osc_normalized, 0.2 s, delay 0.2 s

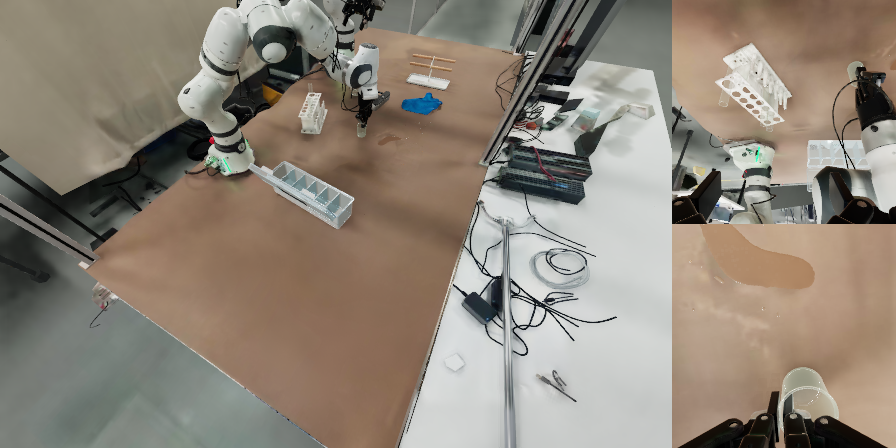R 401 -45 48, -1 0 -100, -13 -99 0, 7. L 229 154 372, -12 -70 -70, 99 -16 0, 88. Camera 859 -1113 845, -30 49 -82, 88 48 -3

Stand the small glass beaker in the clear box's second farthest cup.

[-0.006, 0.005, 0.057, 0.003, 0.004, 0.001, 1.00, 0.000, 0.000, 0.000, 0.000, 0.000, 0.000, -1.00]
